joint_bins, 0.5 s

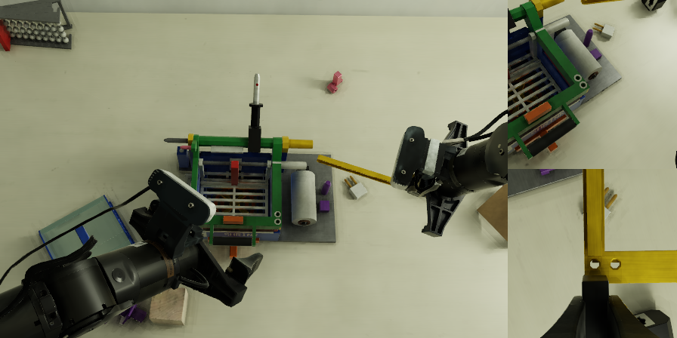R joints -1 86 -57 15 54 -83, 305 -269 140, 22 19 -96, 94 -31 15, 14. L joints -61 69 -47 9 27 -30, 192 19 226, 46 -56 -69, -62 -76 21, 99. Camera 3 2 849, 42 -3 -91, 0 -100 4

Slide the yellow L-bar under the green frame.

132 136 138 135 134 92 0 128 128 128 128 128 128 254
